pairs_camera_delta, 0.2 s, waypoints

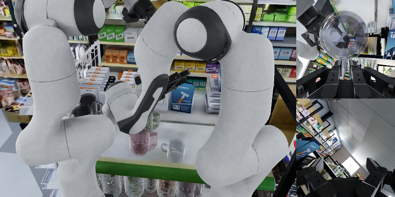R 142 -83 954, 89 -45 11, 0 -24 -97, 85. L 66 -254 995, 63 78 -5, 44 -30 85, 13. Camera 838, 0 -82 -58

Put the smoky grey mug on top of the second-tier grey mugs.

R: position x=+61 y=+31 z=-11 rotation rx=-5.3 ry=+2.6 rz=+16.4 grip=+1 | L: position x=-56 y=-10 z=+31 rotation rx=+1.9 ry=-11.5 rz=+5.5 grip=-13
